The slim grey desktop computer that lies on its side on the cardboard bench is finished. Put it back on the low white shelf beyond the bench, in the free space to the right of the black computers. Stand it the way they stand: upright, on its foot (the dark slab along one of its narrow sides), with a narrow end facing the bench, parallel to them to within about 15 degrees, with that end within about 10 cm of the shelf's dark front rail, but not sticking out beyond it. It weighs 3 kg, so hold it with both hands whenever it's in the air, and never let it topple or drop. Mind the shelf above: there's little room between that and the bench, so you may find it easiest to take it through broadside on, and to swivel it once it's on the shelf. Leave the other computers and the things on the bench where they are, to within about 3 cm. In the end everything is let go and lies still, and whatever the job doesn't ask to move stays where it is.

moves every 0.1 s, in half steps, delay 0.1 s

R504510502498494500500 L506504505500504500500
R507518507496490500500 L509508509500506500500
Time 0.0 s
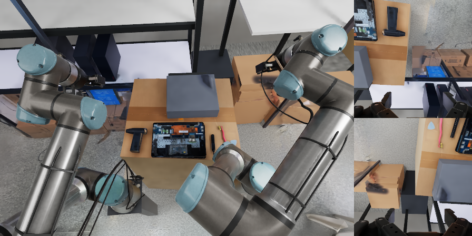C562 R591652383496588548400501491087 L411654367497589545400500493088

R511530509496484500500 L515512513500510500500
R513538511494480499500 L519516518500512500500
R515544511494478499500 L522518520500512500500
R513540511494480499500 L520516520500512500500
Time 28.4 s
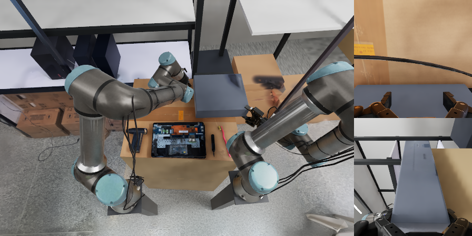C562 R590744394427500568500600500087 L517740419542591501497500600088

R495502506500500500478
R498500504500500500478
R500500502500500500478
hold
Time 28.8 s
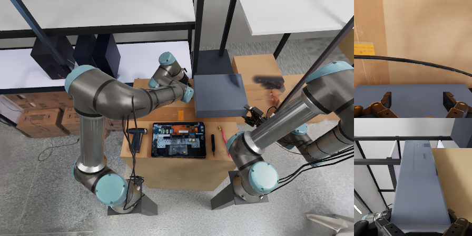C562 R590744394427499568499600500087 L517741419542591501497500600088

R500500500
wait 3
R502496500498500500490 L500496500
R502492498 L498492502
R502484500492500499490 L498486502504500498500
R502476502490500499490 L496478504506500497500
R501466506484500499490 L494470505508502495500
R501460508482500500490 L492464505511502493500
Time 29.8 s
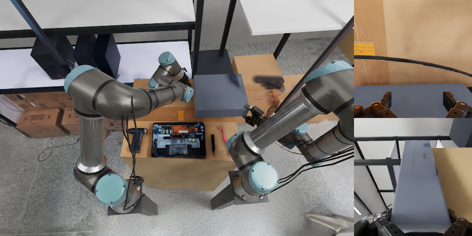C562 R590742394426501568499600498086 L517739420542591502497499600088

R501450512478500500490 L489456507513502493500
R501444516474500500490 L489450507513502491500
R500438518472500500490 L487446507515502491500
R498434522470500499490 L487442507515502491500
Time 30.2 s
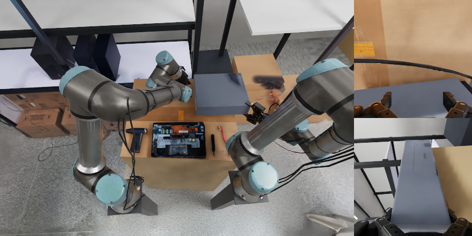C562 R590737395426507567500599489086 L516735420545589506498495600088

R498434524470502497490 L487442509517502489500
R498432526470502497490 L489440509517502489500
R500434528470502497490 L491440509517502489500
R499434530470500499490 L491440509517502489500
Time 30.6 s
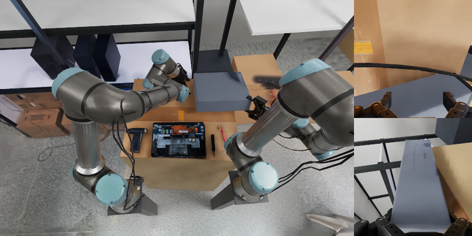C562 R590729398426516566500597476087 L514728421549587511498488599088

R499434534470500499490 L493440507517502489500
R499434536468500499490 L493440507517504489500
R499436538468500497490 L495440508517504491500
R499436540470500497490 L497440508515504491500
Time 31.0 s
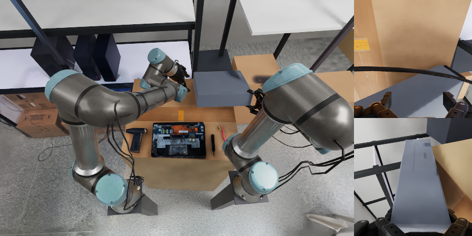C562 R590722402426525563500593464087 L514721422552584516499482598088

R498438542470500497490 L497440508515502491500
R498440542470500497490 L499440508515502489500
R500440546470500497490 L501440508517502489500
R500442546470500497490 L503440508517502489500
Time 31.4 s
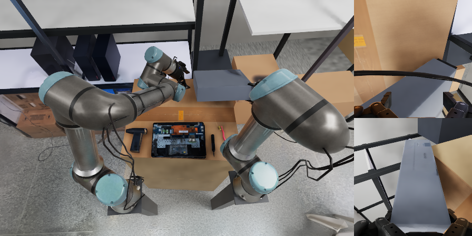C562 R589715406426533559501588452086 L513714423556581521499476597088

R500444550470500497490 L505440508517502489500
R500444550470500497490 L505440508517502489500
R499446552470500497490 L507440509517502489500
R499446554470502497490 L507438509517502489500
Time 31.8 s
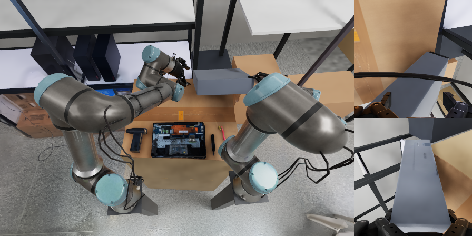C562 R589708412427541554501581441087 L514708424559576525499469595088

R499448556470502497490 L509438509517502491500
R499450558470502497490 L511438509517504491500
R499454560470500499490 L513440509515504491500
R499454562470500499490 L515440507517504489500
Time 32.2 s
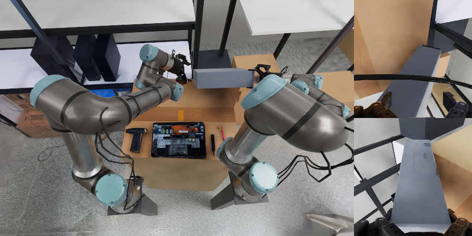C562 R589703418427548549501572431086 L515701425562572530499463593088

R499462556474500500490 L515444507515502491500
R500466548478500500490 L513452507513502491500
R499472540482500498490 L512460505511502493500
R499476534484500499490 L510466505508502495500
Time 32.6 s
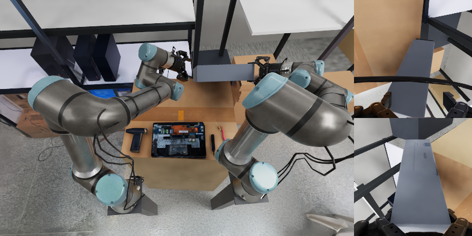C562 R589698424427554542502563423086 L517695426565568533498458591088

R499480530488500499490 L508470505506502495500
R500484526490500499490 L508474503506502497500
R500486524490500499490 L506476503506500497500
R500486522492500499490 L506478503506500497500
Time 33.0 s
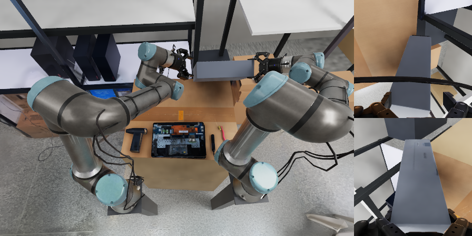C562 R589696428427556539502559419086 L518692427567566534498455589088

R500488520492500499490 L506478503506500497500
R500488518494500499490 L504482502
R501490516 L504484502
R501490516496500500490 L504484502
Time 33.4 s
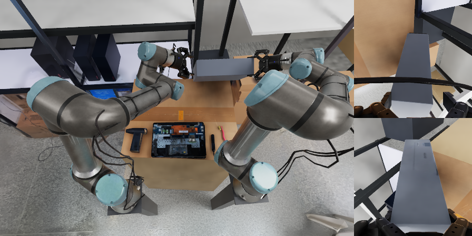C562 R589695430427558537502556417086 L519689427568564536498453588088

R501490514496500500490 L504486502504500498500
R501490514 L504486502
R501490514496500500490 L502488502
R499492512 L502488502
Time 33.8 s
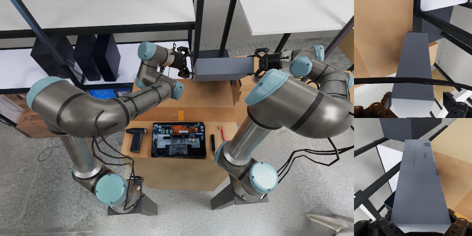C562 R589695431427559536502554416086 L519688427568564536498452588088

R499492510 L502488502
R499492510498500500490 L502488502502500498500
R501492510 L502488500
R501492510498500500490 L502490500
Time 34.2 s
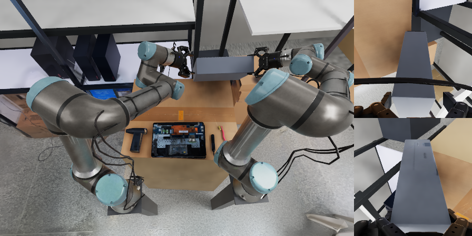C562 R589694432427559535502552415086 L519687427568563537497452588088

R501492512 L502488500502502498500
R501492512496500500490 L502488500
R499492512 L502488500504502498500
R499492512 L502488502
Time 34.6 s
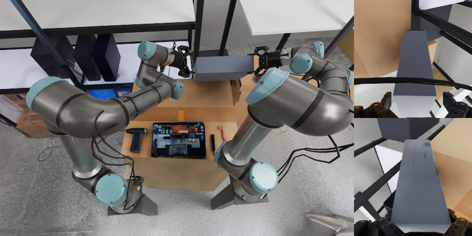C562 R589694433427560534502551414086 L520687427569563537498452587088

R499492510 L502488502
R499494508 L502490502
R499494506 L500492502
R499494506 L500494502
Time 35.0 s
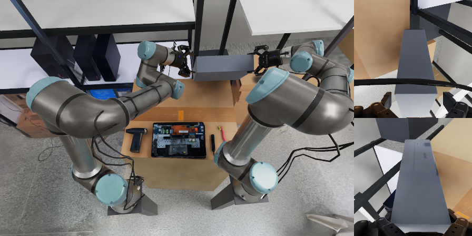C562 R589694434427560533502550413086 L520686427569562537498451587088

R500494504 L500494500
R500494504 L500496500
R500496504
R502496502
hold
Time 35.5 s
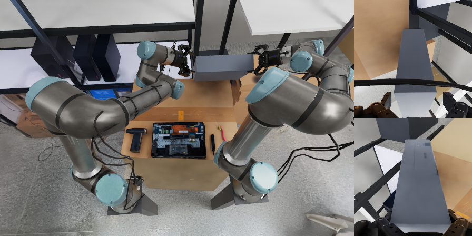C562 R588693434427560533502550414087 L520685427569562538498450587088

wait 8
L506506503498500496500
L512512505
L515516507499498494500
L517518510499498494500
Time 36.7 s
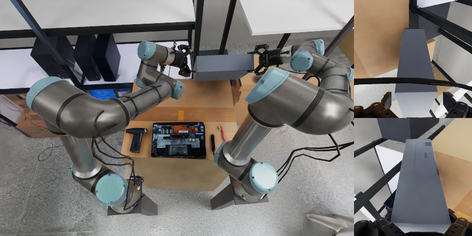C562 R589693435427560534502551414087 L520686428570561537497450587088

L517516510
L517514508
L517514508
L517512510
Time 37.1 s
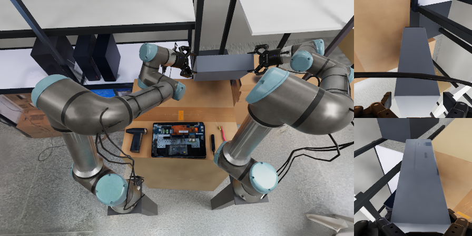C562 R589693435427560534502551414087 L522688428570560538496451587088

L519514512
L521516512
L521516512
L521516512
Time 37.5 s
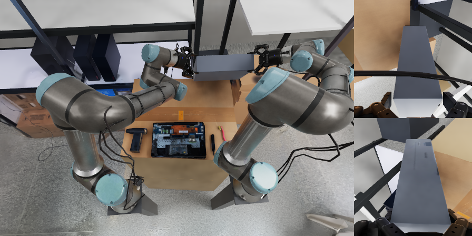C562 R589693434427560534502551414087 L524690429571560538495451587088

L519514512
L517514512
L517512510
L515510509
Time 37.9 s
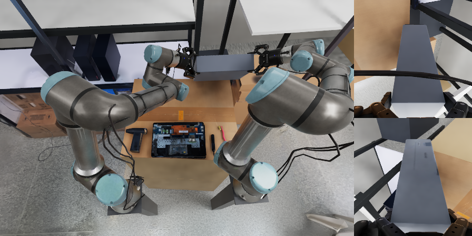C562 R589693434428560533502551414087 L527692431571560538495451587088

L513510507
L513508507
L511508507
L511508507
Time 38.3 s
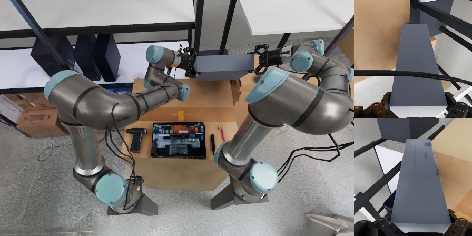C562 R589693434428560533502551414087 L528693432571560538495451587088

L510506505
L510506505
L508504505
L508504505
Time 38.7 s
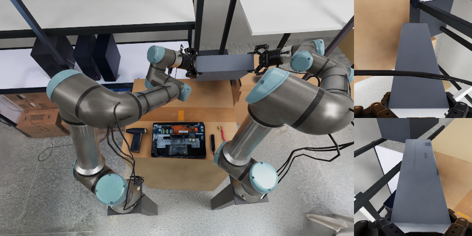C562 R589693434428560533502551414087 L529694432571560538495451587088

L508504505
L508504505
L508504505
L506504505
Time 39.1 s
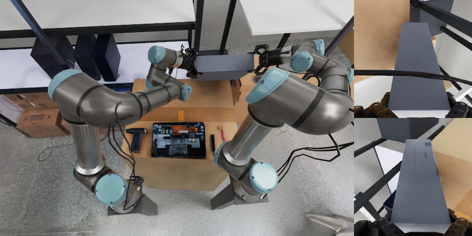C562 R589693434428560533502551414087 L530694432571560538495451587088

L506504505
L506504505
L506504505
L508504505
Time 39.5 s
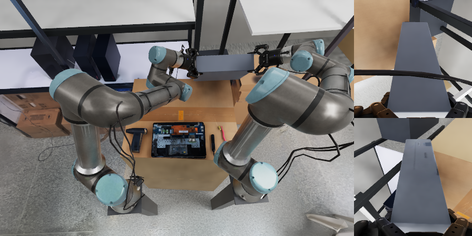C562 R589693434428560533502551414087 L530695433571560538495451587088

L506502505500500500478
L504502502500500500478
L504500502500500500478
hold
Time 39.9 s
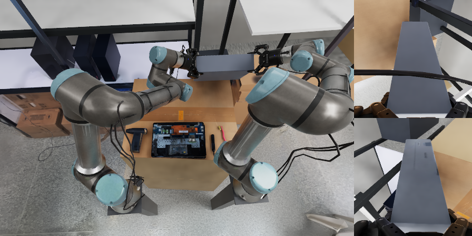C562 R589693434428560533502551414087 L531695433571560538495451587087

L502500500500500500480
L502500500500500500480
L502500500500500500480
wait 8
R495492508496500500490 L497494508496500500490
R491486515492500499490 L491486515494500499490
R479472530488500499490 L479472528488500499490
R470462544484500499490 L470460540484502499490
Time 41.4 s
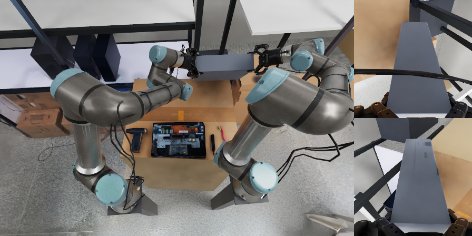C562 R588692435428561533502549413087 L531695434570561537495452588087

R466460545484500499490 L466458541484502499490
R464462543486500499490 L464458539486502499490
R464466539486500499490 L465462535486502497490
R467470535488500499490 L467466531488500497490
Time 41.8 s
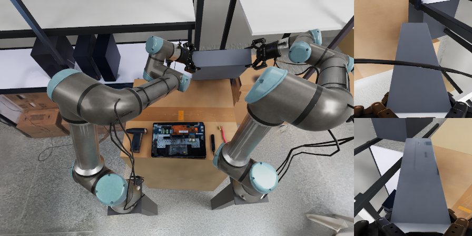C562 R584688439428563528502543410087 L527691438571563532496458591087

R467472533488500499490 L467466529488500497490
R469476529490500499490 L470468525490500497490
R468478527492500499490 L466472523492500499490
R464482525492500499490 L464474523492500499490
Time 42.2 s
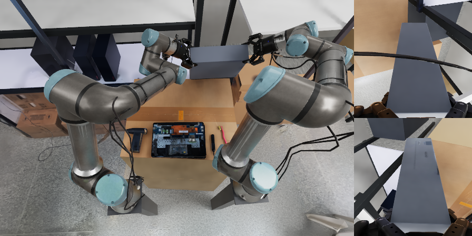C562 R580685443428565525502538408087 L523688442571564529495463593087

R462482523492500499490 L462474521494500499490
R460484523492500499490 L458476520494500499490
R458484522492500499490 L458476520494500497490
R456484522492500499490 L456476520494502497490
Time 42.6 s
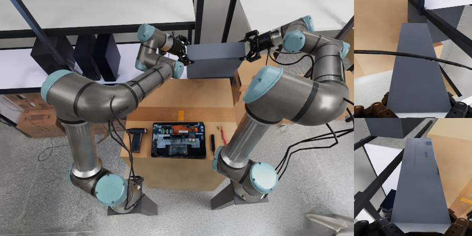C562 R576683445428566523502535406087 L518686444571565527495467594087

R456484522492500501490 L456476520492502497490
R460486519494502501490 L460478519494502497490
R460488517494500499490 L460480517494500499490
R459490514 L459482514
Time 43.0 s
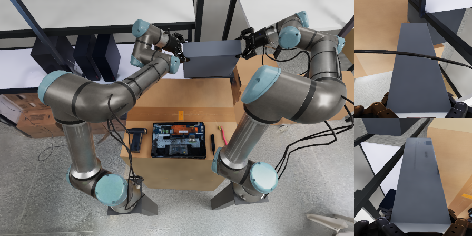C562 R570681447428566520502532405087 L513685446571566524496470595087

R457492514496500500490 L457484512496500500490
R455492514496500500490 L453484512
R453492514496500500490 L453484512496500498490
R453492514496500500490 L451484512
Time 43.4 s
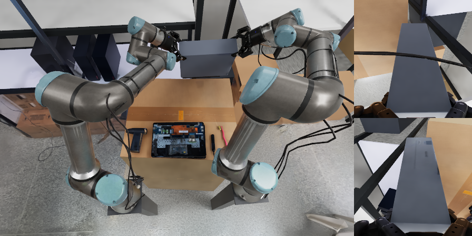C562 R565680449428567519502529404087 L508684447571567522496472596087

R453492514494500499490 L451482512496500498490
R457494512 L455484510
R457494512 L455484510496500498490
R455496510 L455486508
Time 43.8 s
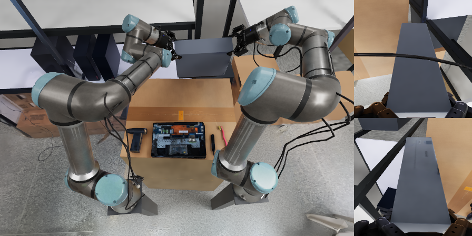C562 R559679450428567517502527404087 L502683448571567521495475597087

R455498510496500500490 L453486508
R453498510 L453488508498500498490
R451498510 L451488508498500500490
R451498510496500500490 L451488508498502500490
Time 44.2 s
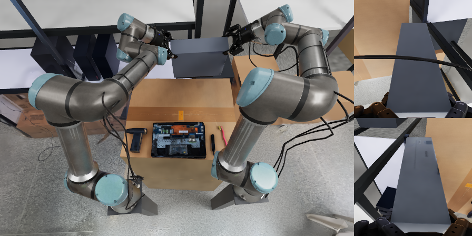C562 R554679450428567516502525403087 L496683449571567520495476597087

R451498508 L449486508
R455496508 L455486506498502498490
R455498508 L455488508
R455498510498500500490 L455488508498500498490
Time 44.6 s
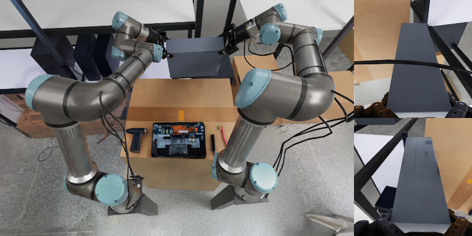C562 R548679451428568515502524403087 L491683449571568518496478597087

R455498512 L453490510
R453498512 L451490510
R453498512498500500490 L451490510498500500490
R451498512 L451490512
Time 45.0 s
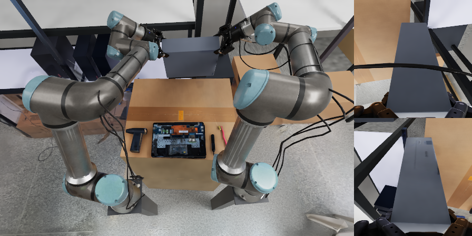C562 R543679452428568514502523403087 L485682450572568517496479598087

R451498514496500500490 L451490512
R455498512 L455490510498500498490
R455498514 L455490512
R455498514 L455492512
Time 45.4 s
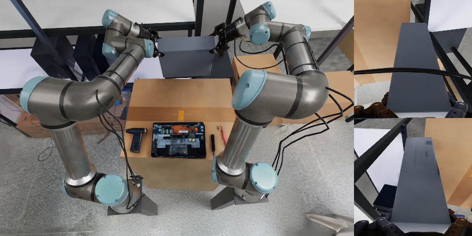C562 R537679453428568513502521402087 L479682451571568517496480598087

R455498514498502500490 L453490514498500498490
R452498516 L453490514
R452498516 L451490514
R452498516498500500490 L451492514498500500490
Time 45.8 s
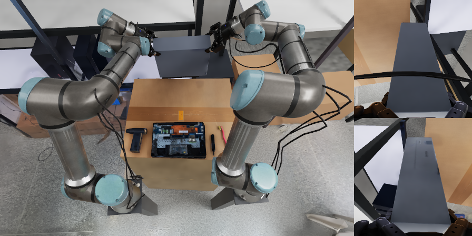C562 R531679454428568513501520402087 L474682452572568516496481598087

R452498518 L451492514
R456498516 L457492514
R456498516498500498490 L457492514498500500490
R456498518 L456492516
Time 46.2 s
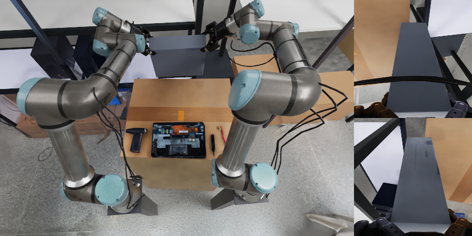C562 R526679455428568512501519402087 L468682454572568515496483598087

R456498518 L454492516
R454500520498500500490 L452492518498500498490
R454500520 L452492518
R454500520 L452492518
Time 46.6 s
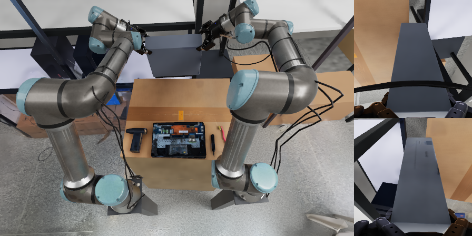C562 R520679457428569511501518402087 L463682455572568514496484599087

R454500522 L452492518498500498490
R456498520498500500490 L456492518
R456498520 L456492518
R456498522 L456492520
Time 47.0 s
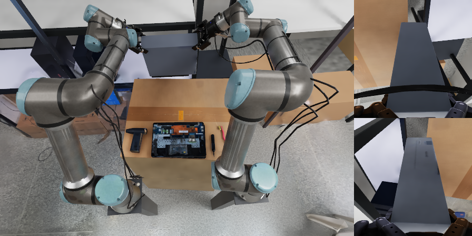C562 R515679459428569511501516401087 L457682457572568513496485599087

R456498522 L454492520498500500490
R456500524 L454492522
R456500524498500500490 L454494522
R456500524 L454494522
